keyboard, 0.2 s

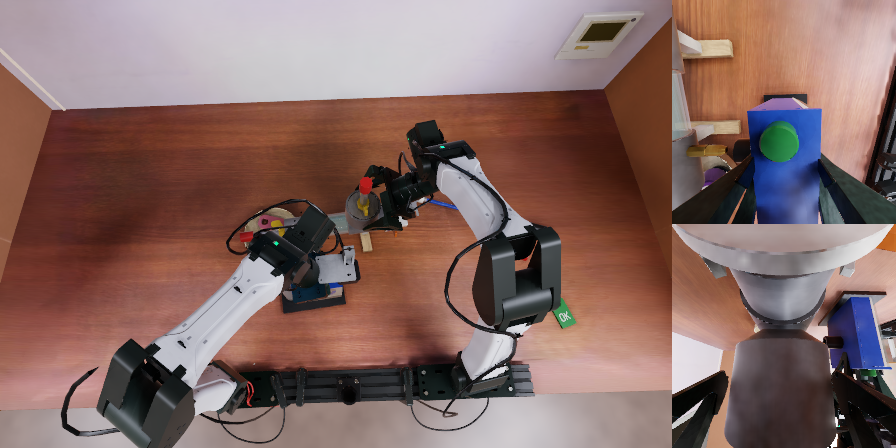R 53 757 322, -76 64 -11, 16 2 -99, 90. L -42 789 168, 26 97 2, 15 -2 -99, 42. Camera 903, -1 94 35, 100 1 0

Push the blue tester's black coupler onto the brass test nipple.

R> f1 x24 L> d1 x12
